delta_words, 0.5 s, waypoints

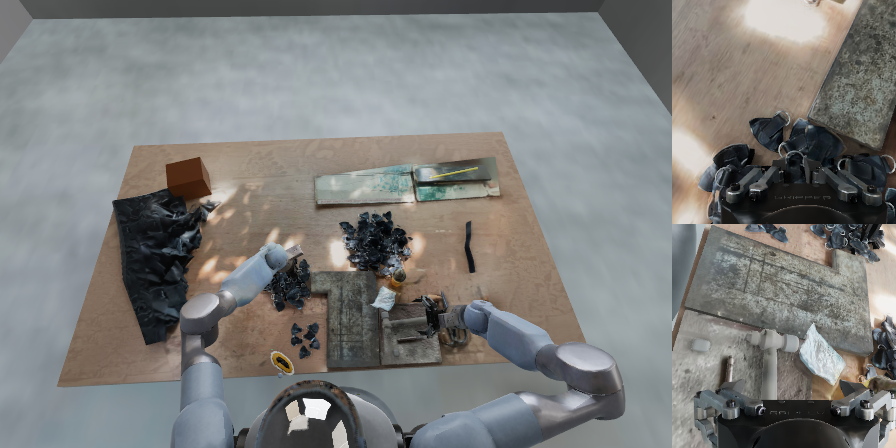R 287 1274 334, -49 84 24, -10 -33 94, 102. L -163 1379 549, 20 96 19, 44 8 -89, 21. Camera 1414, 0 87 50, 100 0 0

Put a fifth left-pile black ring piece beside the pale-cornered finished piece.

R right 0 open 1 L up 36 away 1 close 21
